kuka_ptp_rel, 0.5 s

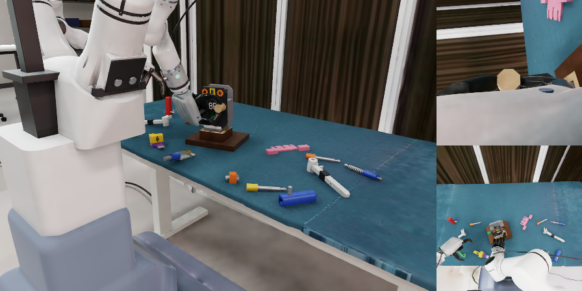R joints 123 -97 7 -78 -101 -44 -53, 420 9 130, 88 -47 -9, -5 11 -99, 23, tips -9 99 119, -26 117 147, -24 69 86, -40 74 73, -55 78 62. L joints -46 -49 16 -112 81 56 -9, 316 234 154, -18 -47 -87, 93 -37 0, 100, tips -10 68 142, 0 158 149, 10 72 83, 28 75 80, 45 79 71. Camera -314 -648 377, 70 63 -35, 67 -74 0

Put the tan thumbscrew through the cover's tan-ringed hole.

R: PTP_REL {A1 -12.83, A2 10.62, A3 1.19, A4 -12.63, A5 -20.21, A6 13.48, A7 15.12}
R: GRIP(0.0)
L: GRIP(106.0)
